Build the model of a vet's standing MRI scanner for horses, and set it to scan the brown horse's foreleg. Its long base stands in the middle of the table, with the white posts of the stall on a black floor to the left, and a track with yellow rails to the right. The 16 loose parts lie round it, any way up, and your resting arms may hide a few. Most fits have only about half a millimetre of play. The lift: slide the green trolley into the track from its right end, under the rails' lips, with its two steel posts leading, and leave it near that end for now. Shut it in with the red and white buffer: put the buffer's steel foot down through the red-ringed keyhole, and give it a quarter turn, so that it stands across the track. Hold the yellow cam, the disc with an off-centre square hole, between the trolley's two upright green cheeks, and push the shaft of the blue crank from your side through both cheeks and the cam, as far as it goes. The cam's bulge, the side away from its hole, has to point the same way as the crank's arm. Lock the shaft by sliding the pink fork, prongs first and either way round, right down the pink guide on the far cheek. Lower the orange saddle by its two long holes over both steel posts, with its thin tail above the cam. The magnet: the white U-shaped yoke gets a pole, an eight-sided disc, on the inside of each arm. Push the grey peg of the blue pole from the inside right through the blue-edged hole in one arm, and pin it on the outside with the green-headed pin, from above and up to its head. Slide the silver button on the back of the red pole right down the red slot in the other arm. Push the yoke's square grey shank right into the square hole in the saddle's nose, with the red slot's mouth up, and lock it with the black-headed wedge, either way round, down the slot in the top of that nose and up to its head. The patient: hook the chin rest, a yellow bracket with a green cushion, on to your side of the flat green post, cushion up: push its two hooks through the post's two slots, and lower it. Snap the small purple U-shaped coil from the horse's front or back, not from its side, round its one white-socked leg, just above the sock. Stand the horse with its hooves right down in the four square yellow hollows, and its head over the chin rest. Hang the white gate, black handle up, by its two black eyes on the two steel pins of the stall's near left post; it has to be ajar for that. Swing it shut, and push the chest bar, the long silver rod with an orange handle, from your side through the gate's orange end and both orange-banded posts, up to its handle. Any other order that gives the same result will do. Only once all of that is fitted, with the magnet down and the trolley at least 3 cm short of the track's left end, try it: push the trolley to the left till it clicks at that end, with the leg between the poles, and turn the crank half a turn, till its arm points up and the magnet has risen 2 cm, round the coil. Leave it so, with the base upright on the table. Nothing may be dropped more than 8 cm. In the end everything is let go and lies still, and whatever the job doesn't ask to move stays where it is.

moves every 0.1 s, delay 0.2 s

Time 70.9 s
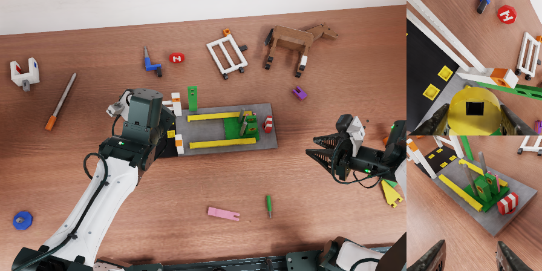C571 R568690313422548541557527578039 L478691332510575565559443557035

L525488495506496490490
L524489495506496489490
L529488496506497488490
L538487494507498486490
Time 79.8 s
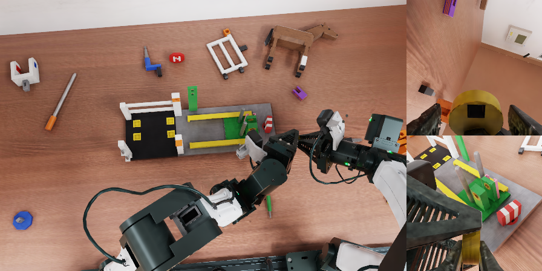C571 R560696318423549541558526577011 L560698320560527575497406535049

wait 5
R514493500501504499490 L495498493
R528486500502509497490 L490496487
R537479504506512495490 L485496483
R541474504508513492490 L482498481
R542475500507514492490 L482500478
R540478499506513491490 L482502479
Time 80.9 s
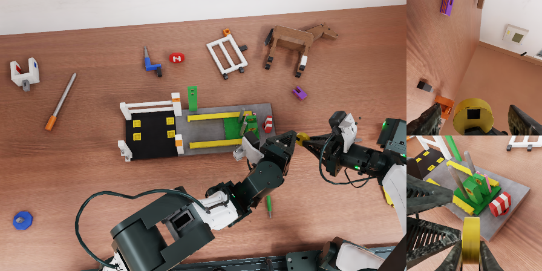C571 R567693317427550547565528571011 L558695317561525575497406535049

R540478496506513490490 L486502497500497506500
R540478492505514490490 L489502514502497511500
R538479492505513490490 L491502522503497513500
R536478489505513489490 L493492531506497514522
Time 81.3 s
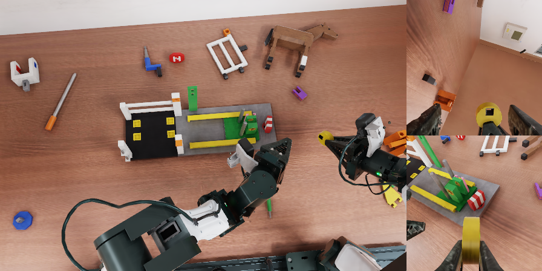C571 R579686314438551559576524560011 L554694313561528574500406535049

R536477485503514489490 L493489536507498516522
R532479486503513489490 L495489532507499514511
R531478483503513488490 L493487533507500515500
R529479478501515489490 L490490534506501518500
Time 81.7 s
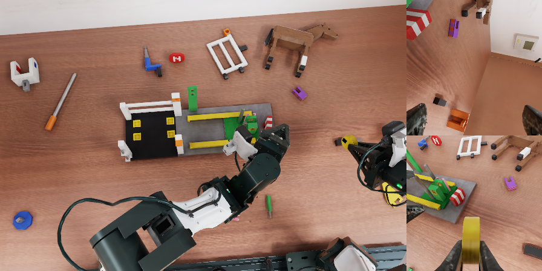C571 R589679310451553569586519547011 L551694322553535577514407533071

R525481481502512489490 L491491530505501515500
R522481480501513488490 L489489531505501516500
R521481475500515489490 L486490532504502519500
R518483478500513490490 L487491529504502516500
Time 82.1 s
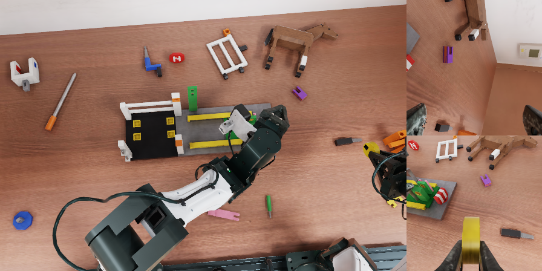C571 R596673303466554577594513533011 L548690332546541579529409530072

R516484480499511489490 L484488530504502516500
R513485478498512490490 L482490530503503518500
R511487481498511490490 L484491527503503516500
R509491489499506491490 L480489528503503516500
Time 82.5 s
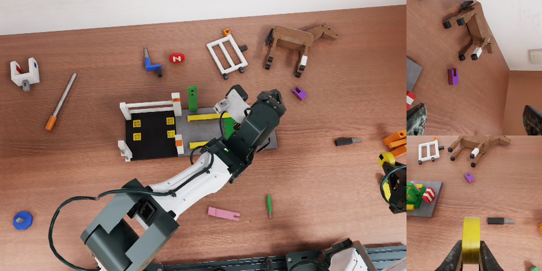C571 R600668295480556581598509518011 L542686341539547579545415528072

R507496495499502494490 L477492526501503519500
R506499497498501496490 L478492525501503517500
R506499497498501497490 L476491526501504517500
R506499498498501497490 L473495525499504519500
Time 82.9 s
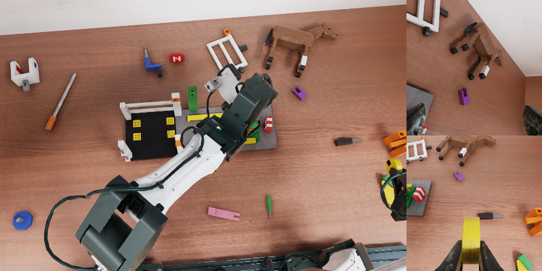C571 R601665292489556582599502512011 L534681349532553578559424527072

R506499498499501497490 L475498524499504517500
R505500498 L473505526498504517500
R504500499 L471516526496505519500
R502500500 L473522525495504518500
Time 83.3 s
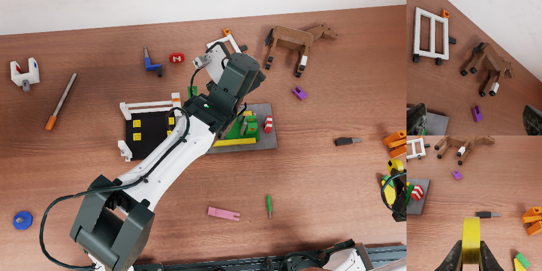C571 R602664291491557581599500511011 L524674356525558577572436525072

L473528525494504517500
L473531525494504517500
L472534525493504517500
L470538524492504516500
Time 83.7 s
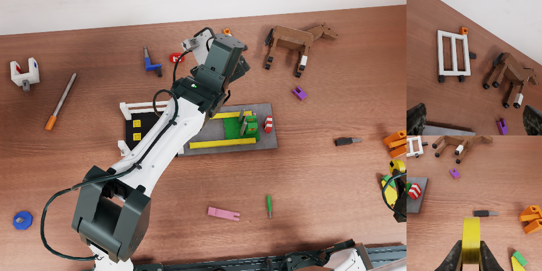C571 R602665291491558581599500511011 L515677362517565574581448526072

L470539523492504515500
L469540522492504515500
L468540521491504514500
L467541519491505514500
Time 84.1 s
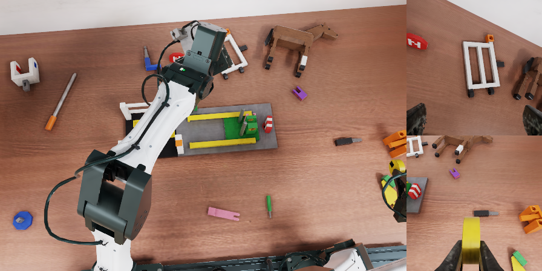C571 R602665291491558581599500511011 L504684369509572569589462527072

L467540518491505513500
L466541516490505513500
L466542514490505512500
L466542513490505511500
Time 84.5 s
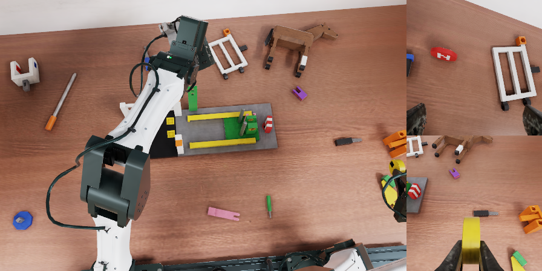C571 R602665291491558581599500511011 L493692374502578563593476527072

L465541511489505511500
L468539509490505510500
L473536507491505508500
L478533505492504507500
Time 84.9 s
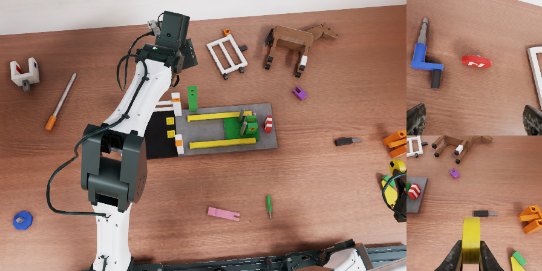C571 R602665291491558581599499511011 L481700377496583556596488525072

L484528504493503505500
L486527503493503504500
L487526502494502503500
L487526502494502503500
